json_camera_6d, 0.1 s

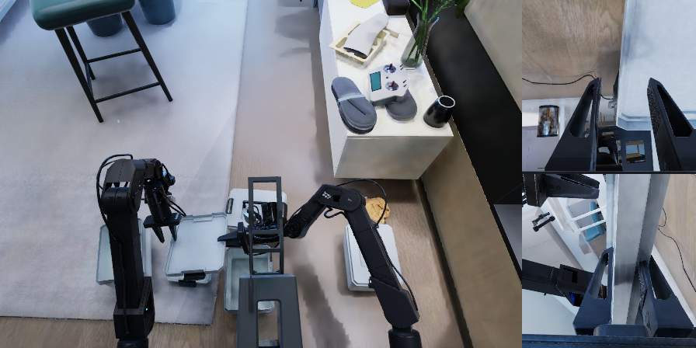R -123 215 1023, -98 16 11, 19 76 62, 19. L -296 204 1014, 12 89 44, 99 -11 -5, 33. Camera 1291, -2 -53 -85
{"right": {"position": [-0.123, 0.215, 1.023], "rotation": [-0.016, -0.626, 0.780, 0.193, 0.763, 0.616], "gripper": 0.019}, "left": {"position": [-0.296, 0.204, 1.014], "rotation": [-0.006, -0.446, 0.895, 0.993, -0.110, -0.048], "gripper": 0.033}}

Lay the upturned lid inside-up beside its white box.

{"right": {"position": [-0.123, 0.215, 1.023], "rotation": [-0.016, -0.626, 0.780, 0.193, 0.763, 0.617], "gripper": 0.000}, "left": {"position": [-0.293, 0.209, 1.016], "rotation": [-0.003, -0.447, 0.894, 0.993, -0.106, -0.049], "gripper": 0.034}}
